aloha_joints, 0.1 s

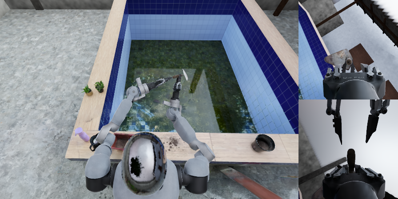R joints -36 67 -11 81 -38 -31 42, 710 -227 450, 82 -17 55, -58 -20 79, 19. L joints 22 -77 1 -72 -96 39 6, 676 -150 452, 43 -90 6, -48 -17 86, 56. Camera -112 -18 1330, 56 1 -83, 2 -100 -1
[0.385, -1.347, 0.018, -1.248, -1.672, 0.676, 0.096, 0.55, -0.627, 1.166, -0.192, 1.405, -0.660, -0.546, 0.732, 0.19]

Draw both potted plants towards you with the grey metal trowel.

[0.358, -1.377, 0.035, -1.201, -1.655, 0.663, 0.109, 0.50, -0.627, 1.166, -0.191, 1.405, -0.660, -0.545, 0.732, 0.00]
